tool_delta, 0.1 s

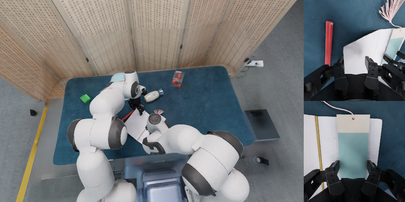R 28 1136 272, 2 100 -1, 84 -2 -54, 62. L -93 1092 423, 10 89 -45, 80 -34 -49, 45. Camera 1165, 1 91 43, 100 -1 0

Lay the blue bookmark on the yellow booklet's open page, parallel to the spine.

R500500509503500502519 L500500500500500500501
